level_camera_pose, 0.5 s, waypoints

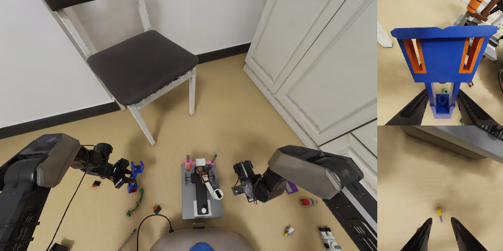R 266 720 104, 22 95 24, -30 -16 94, 32. L -268 702 131, 50 86 -4, 50 -33 -80, 39. Camera 823, 0 86 51, 100 0 0
R566680276522595524470484594032 L433675283550586496550467420039

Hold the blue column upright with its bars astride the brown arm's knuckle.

R573690279535591521452498588032 L445674282569572508534478408021
